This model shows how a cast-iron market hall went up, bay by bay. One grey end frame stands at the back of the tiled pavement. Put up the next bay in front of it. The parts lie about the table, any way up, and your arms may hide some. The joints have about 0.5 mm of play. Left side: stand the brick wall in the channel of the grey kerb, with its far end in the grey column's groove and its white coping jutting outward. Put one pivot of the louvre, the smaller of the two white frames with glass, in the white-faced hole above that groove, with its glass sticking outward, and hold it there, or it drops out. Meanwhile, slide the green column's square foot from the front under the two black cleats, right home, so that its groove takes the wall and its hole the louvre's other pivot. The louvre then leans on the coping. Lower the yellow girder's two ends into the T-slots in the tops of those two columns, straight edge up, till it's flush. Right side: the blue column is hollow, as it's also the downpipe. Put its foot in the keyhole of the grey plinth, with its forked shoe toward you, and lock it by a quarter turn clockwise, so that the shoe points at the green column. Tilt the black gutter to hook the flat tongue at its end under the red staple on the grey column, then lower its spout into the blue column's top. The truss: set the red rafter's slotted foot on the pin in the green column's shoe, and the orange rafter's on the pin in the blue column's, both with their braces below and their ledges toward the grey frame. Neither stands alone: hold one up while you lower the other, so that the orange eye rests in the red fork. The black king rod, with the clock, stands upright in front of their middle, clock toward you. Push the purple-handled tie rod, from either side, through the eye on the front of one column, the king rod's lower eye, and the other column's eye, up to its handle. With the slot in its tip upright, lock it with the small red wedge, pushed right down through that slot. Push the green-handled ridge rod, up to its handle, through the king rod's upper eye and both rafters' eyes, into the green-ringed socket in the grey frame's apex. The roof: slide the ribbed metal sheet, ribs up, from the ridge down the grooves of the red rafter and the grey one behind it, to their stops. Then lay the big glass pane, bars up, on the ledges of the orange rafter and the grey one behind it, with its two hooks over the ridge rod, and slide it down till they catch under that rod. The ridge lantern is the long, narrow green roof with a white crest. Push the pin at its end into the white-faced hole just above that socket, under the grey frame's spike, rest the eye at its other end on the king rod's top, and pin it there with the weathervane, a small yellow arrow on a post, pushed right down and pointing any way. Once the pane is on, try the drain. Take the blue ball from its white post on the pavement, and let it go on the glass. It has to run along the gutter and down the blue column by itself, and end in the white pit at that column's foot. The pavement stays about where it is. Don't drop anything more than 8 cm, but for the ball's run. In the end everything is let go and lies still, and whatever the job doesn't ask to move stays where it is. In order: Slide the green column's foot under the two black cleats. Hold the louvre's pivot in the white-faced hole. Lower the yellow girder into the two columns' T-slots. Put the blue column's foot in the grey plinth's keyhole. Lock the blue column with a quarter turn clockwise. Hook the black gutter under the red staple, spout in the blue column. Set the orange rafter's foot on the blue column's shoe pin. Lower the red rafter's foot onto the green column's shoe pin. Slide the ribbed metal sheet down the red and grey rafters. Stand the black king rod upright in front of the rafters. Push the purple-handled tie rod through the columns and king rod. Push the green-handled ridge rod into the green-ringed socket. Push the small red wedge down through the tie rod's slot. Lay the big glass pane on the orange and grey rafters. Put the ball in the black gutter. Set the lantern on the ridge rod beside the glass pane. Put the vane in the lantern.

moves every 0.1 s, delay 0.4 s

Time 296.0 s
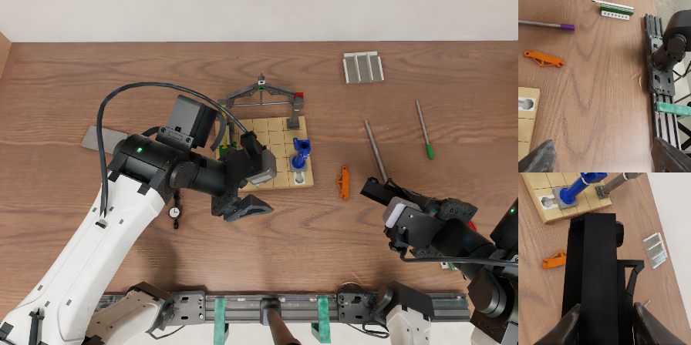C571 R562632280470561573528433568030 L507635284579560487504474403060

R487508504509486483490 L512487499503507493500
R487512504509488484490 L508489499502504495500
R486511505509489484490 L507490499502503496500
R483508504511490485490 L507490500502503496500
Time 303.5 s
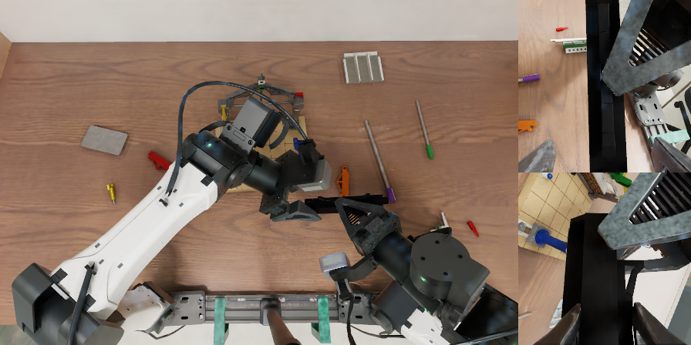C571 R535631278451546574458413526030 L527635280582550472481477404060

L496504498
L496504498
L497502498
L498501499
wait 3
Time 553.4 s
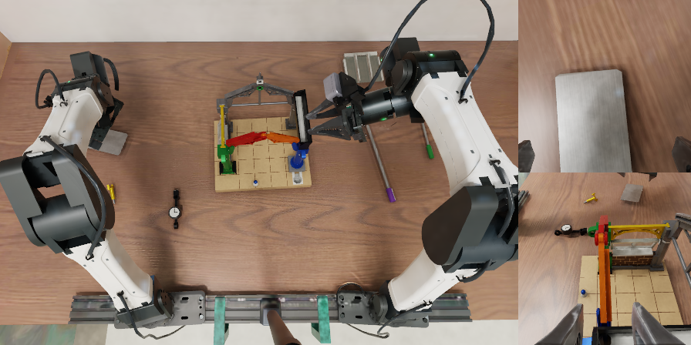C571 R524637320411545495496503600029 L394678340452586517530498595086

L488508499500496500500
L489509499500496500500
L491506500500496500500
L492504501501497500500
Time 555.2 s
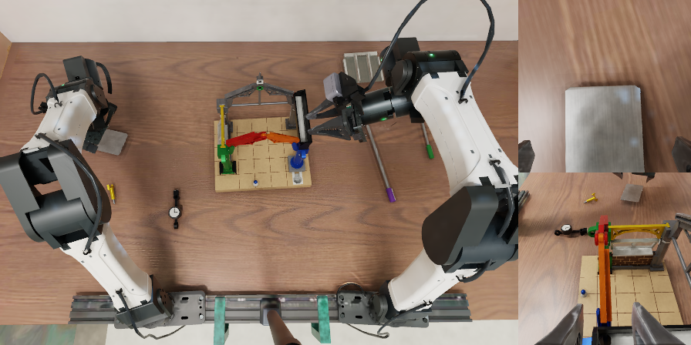C571 R524637320411545495496503600029 L389682338452587513524498597086

L494509502
L491516502
L489520501
L490520500498500499500
L494514499497501499500
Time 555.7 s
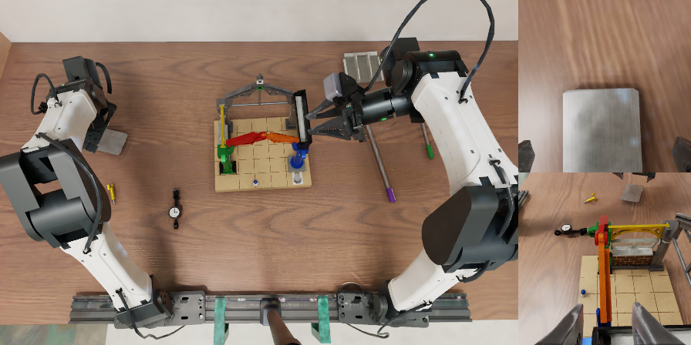C571 R524637320411545495496503600029 L389683339452586514524497597086

L496511500
L496507502
L495508502
L495509501
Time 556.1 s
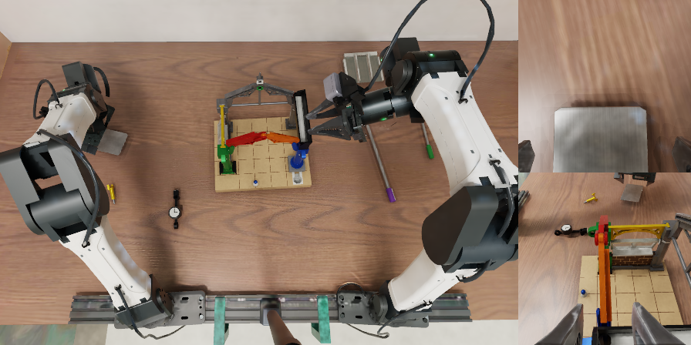C571 R524637320411545495496503600029 L385689340452587513522498598086

L496508501
L498506500
L498505501
L497505501
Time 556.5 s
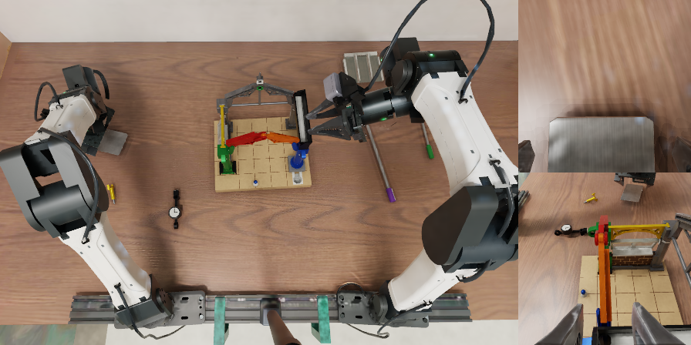C571 R524637320411545495496503600029 L383692340452587513522498598086

L497505500
L498504499
hold
hold
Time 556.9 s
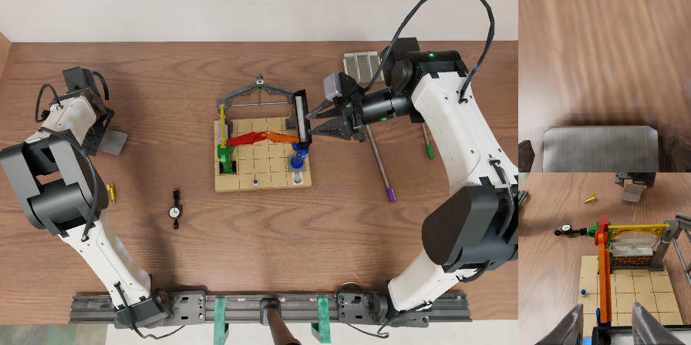C571 R524637320411545495496503600029 L383693341452587513522498598086

hold
hold
hold
hold
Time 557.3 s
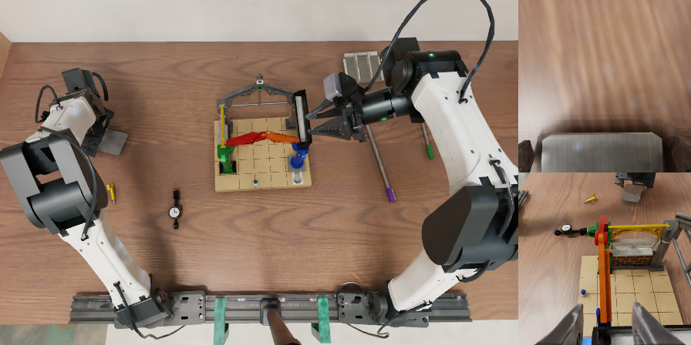C571 R524637320411545495496503600029 L382694341452587513522498598086

L501501500499500500460
L501501500500500500460
L500500500500499500460
L501500500500499500460
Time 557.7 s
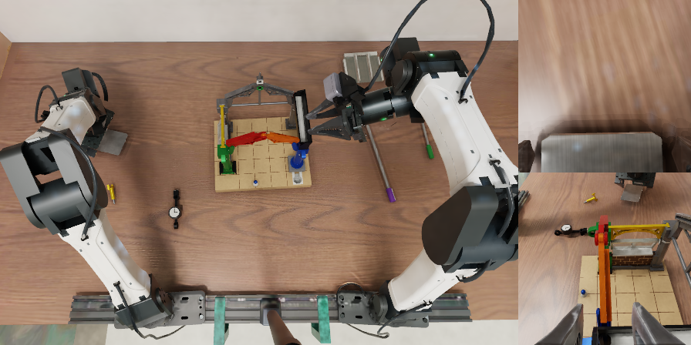C571 R524637320411545495496503600029 L382694341452587513523498597086

L501500500500499500460
hold
hold
hold
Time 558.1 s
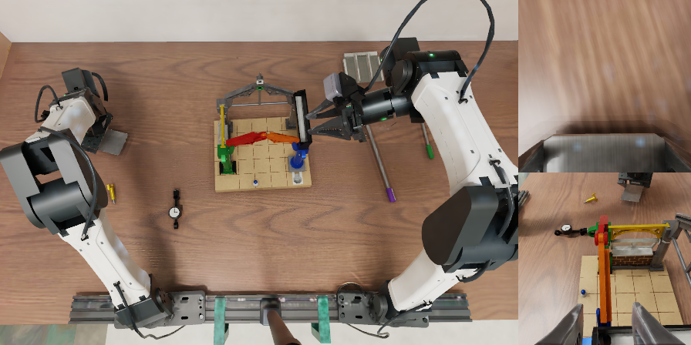C571 R524637320411545495496503600029 L382694341452587513523498597066

hold
R497497497498502501540 L501491499
R494494495496503503540 L501482499
R490489490490507505540 L505468500502501499490
R487484484486509508522 L510455502506502498490
R488480482486509508511 L511452504508503498490
R486478480485508509500 L519446504513505495490
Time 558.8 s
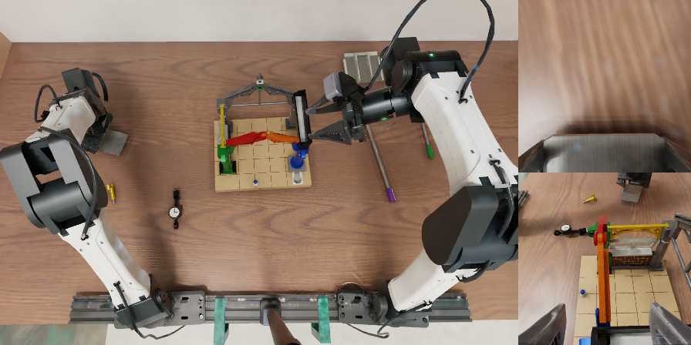C571 R524638321411545496497503600069 L382694339453588510523501597066

R485481480484508509500 L528448501515506492490
R486483481484507509500 L533457495514507491490
R486483480483506509500 L538464491513508488490
R486484480483506508500 L541469489513509487490
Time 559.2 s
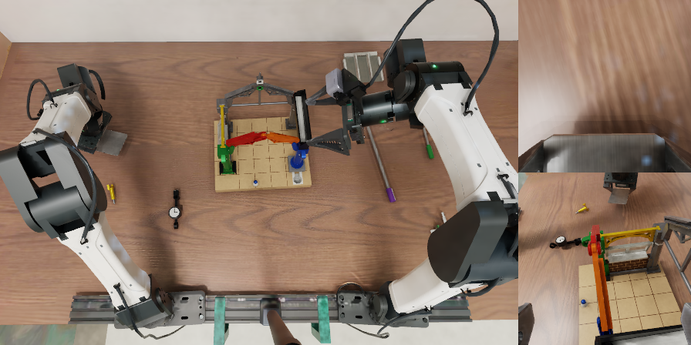C571 R523634320409541503507510599091 L385687339457589513524498597066

R487486481484505508500 L540470491513509487490
R488486480484506507500 L542467492514509487490
R488487481484506508500 L544466492515510486490
R488489480484505507500 L543470491514509486490
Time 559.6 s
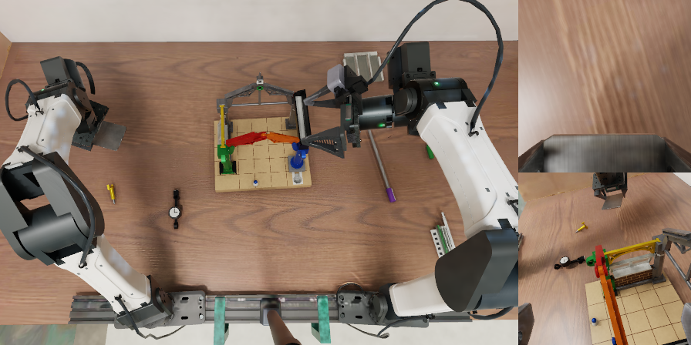C571 R520630318407535507515520597091 L393676336467591526528484595066

R488490480482505507500 L544469491514509486490
R488491481483505507500 L546469490514510485490
R489492482484505506500 L544471490513510486490
R489491481483506506500 L545470489514510485490
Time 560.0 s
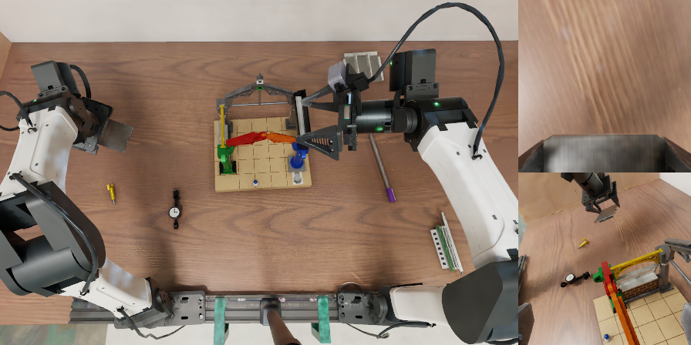C571 R518626316405529512521528594091 L402668333480590539531469590066

R489492482483507506500 L547470488514510485490
R490494484483507505500 L545472488513510485490
R491495485482508505500 L545471488514510485490
R490494486482509506500 L546471487514510484490
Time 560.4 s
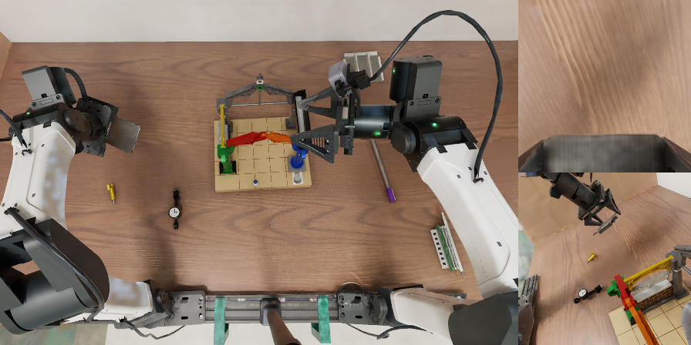C571 R515622314404524515524538589091 L412660331494586550533454583066

R490495486483509505500 L545473486512510485490
R490494486481510506500 L546471486513510485490
R490493487481512507500 L547471485513510484490
R490494488482512507500 L544473485512510485490
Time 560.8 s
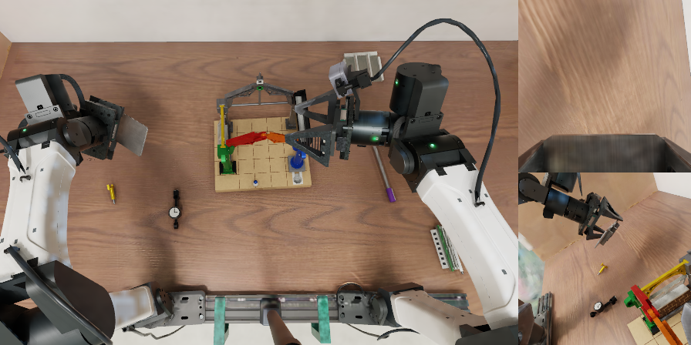C571 R513618310404519519526549583091 L423652328509579560531440574066

R491495489481513507500 L545473484512510484490
R491497491481513507500 L546473483512511483490
R492499492483513507500 L544475482511510484490
R492499492483513507500 L544474481511511484490
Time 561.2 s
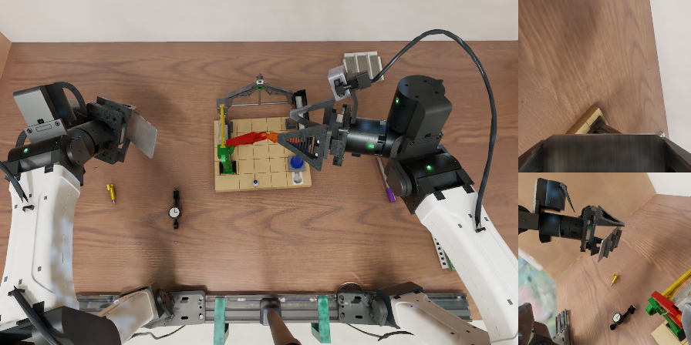C571 R509614306404516525529561574091 L434644325522569569528428563066

R492500492483514508500 L545473480511511483490
R493500493485514508500 L543476481510510484490
R494500494485514508500 L544476479510511484490
R494500494484515508500 L544476478510511484490
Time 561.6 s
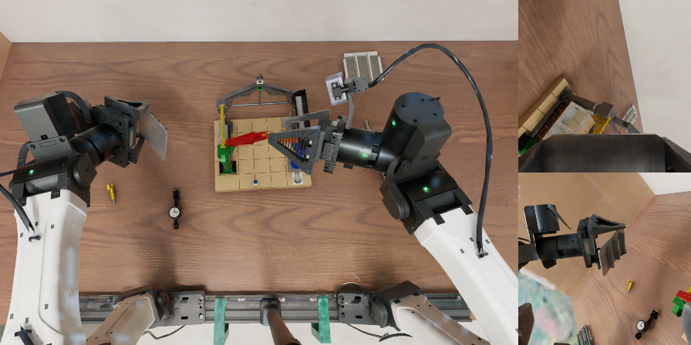C571 R506611303406514531531573560091 L444636323536556575522417551066

R495500495485514508500 L540479478508510484490
R496500495485515508500 L540479478508510484490
R496501495485516508500 L540479478507511484490
R496502495486515508500 L538482478506510485490
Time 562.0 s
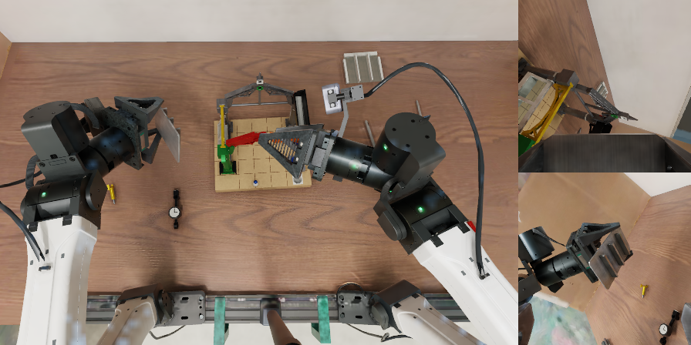C571 R502610300409512539531583546091 L455627320548539578515408537066

R498503495485515508500 L537481478506510485490
R498504496484515507500 L535483478506509485490
R499504496485514507500 L531485480505508486490
R502501499490512506500 L520493484502505490490
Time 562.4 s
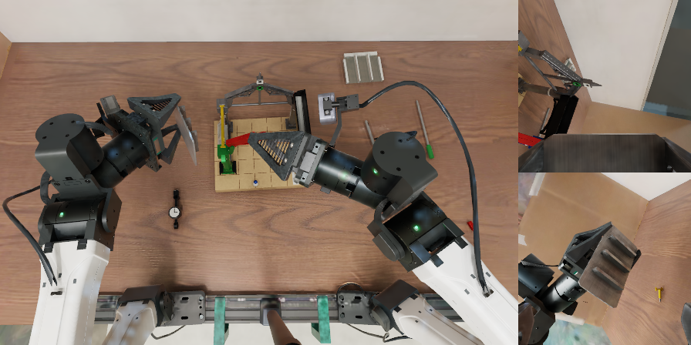C571 R499607297412510547528590533091 L467618317559522578505403524066

R501496497490513507500 L515495487501504492490
R499495494489514507500 L514495488502503493490
R498492493489514508500 L514494488503503494490
R503487498494512508500 L508498489502501495490
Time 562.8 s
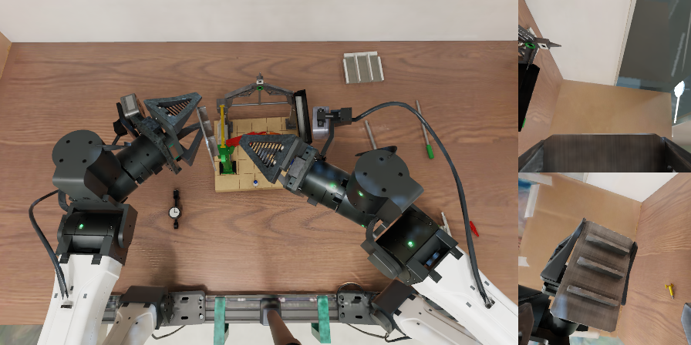C571 R496608296417513554526595516091 L477611313568507573494401515066

R504485500494512508500 L503501492
R502486498494511508500 L501502493
R500485495493511508500 L501502493
R499487496492511508500 L501502493
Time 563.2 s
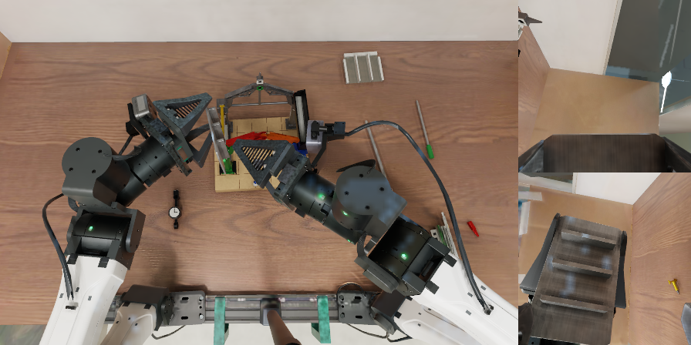C571 R494610293421517559523597503091 L481609311571501570488402513066

R500489497492511507500 L501502493
R500490497493511507500 L501502492
R502490498495509506500 L502502492
R504491500498507505500 L502502492
